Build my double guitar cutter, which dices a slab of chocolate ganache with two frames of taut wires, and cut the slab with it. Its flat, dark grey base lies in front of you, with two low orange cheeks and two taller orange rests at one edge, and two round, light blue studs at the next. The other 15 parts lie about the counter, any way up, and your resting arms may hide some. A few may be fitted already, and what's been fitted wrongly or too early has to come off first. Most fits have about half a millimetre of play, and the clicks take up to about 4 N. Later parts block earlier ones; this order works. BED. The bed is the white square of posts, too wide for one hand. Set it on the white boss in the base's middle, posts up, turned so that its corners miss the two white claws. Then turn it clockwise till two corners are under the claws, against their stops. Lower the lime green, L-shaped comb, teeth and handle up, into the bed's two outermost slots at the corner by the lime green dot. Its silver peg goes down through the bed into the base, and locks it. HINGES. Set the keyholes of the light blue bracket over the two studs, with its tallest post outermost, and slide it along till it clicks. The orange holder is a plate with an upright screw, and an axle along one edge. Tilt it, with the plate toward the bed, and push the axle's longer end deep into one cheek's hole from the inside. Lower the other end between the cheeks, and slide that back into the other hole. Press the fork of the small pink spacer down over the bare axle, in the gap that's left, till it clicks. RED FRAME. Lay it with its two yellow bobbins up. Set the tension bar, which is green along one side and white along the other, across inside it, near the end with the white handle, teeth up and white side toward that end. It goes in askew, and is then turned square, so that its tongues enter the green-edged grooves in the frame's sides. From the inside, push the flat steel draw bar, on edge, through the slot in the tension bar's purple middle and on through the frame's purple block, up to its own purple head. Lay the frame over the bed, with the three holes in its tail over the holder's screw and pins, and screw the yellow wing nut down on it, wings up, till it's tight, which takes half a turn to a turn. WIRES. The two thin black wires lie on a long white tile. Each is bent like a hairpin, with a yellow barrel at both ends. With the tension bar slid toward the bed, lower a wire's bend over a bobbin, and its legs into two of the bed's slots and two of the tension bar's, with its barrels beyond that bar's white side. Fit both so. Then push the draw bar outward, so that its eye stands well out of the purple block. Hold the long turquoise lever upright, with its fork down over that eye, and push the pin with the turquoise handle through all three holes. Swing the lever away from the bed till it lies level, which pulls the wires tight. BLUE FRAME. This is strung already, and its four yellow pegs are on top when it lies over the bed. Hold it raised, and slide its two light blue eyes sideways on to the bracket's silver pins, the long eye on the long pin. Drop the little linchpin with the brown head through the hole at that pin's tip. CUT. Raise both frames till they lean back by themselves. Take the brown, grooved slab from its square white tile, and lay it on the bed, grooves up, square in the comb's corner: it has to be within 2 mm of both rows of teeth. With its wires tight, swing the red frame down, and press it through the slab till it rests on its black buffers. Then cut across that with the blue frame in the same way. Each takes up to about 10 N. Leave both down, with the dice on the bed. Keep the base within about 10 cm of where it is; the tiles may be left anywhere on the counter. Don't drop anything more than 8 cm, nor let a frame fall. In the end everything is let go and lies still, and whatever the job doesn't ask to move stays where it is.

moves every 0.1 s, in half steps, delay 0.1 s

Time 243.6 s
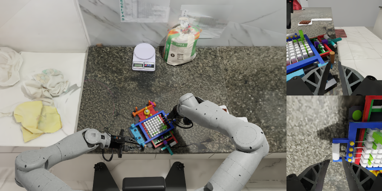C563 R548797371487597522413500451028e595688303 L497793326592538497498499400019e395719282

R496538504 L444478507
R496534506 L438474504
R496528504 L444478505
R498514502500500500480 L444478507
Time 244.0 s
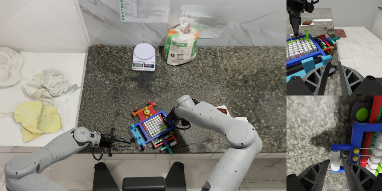C563 R547803372488597522413500451028e592691305 L486788326592538498498499400019e390715276

R500502502500500500480 L438474506
R500500502500500500488 L442478509e484494467
R500500502500500500493 L471488510e493502480
R500500502500500500493 L492500504
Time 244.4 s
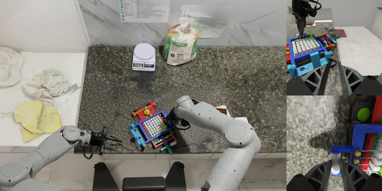C563 R547804372488597522413500451016e592691306 L477784327592538498498499400019e388713271

R498470500500500500493
R496440498
R496450500e501462490
R490452499e497460490
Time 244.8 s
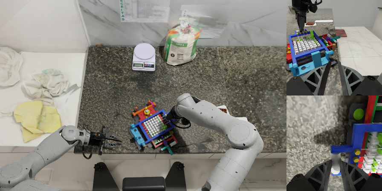C563 R547796372488597521413500451016e593687304 L477784327592538498499499400019e387713271

R488440495
R484426495
R477428489
R473428488
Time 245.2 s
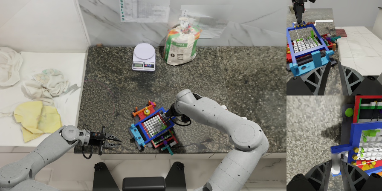C563 R544782370488597521413500451016e592678301 L477784327592538498499499400019e387713271

R471428488e485442483
R480456493e481452489
R477460489
R471450484
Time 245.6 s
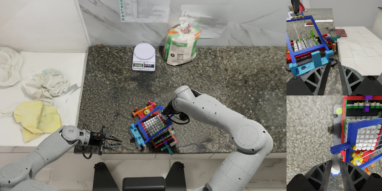C563 R540774368488597521413500451016e590671299 L477784327592538498499499400019e388713271

R459436480
R473460488e477458487
R471464486e471456488
R463458480
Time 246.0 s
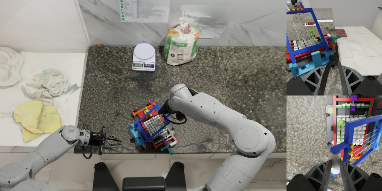C563 R534765365488597521413500451016e587664297 L477784327592538498499499400019e388713271

R450448475
R467468484
R465472482
R454466475e461458482
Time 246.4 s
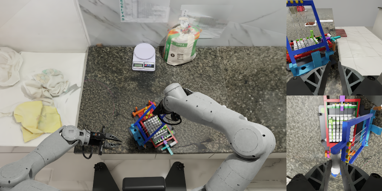C563 R525756360488597521413500451016e581656294 L477784327592538498499499400019e388713271

R442458469e451450477
R465476482
R465482482
R450478473
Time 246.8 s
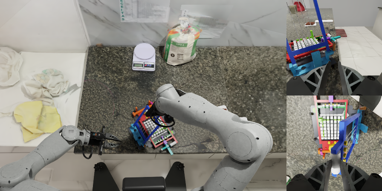C563 R518752356488597521413500451016e575651291 L477784327592538498499499400019e388713271

R436472466
R461484478
R461490478
R448490471
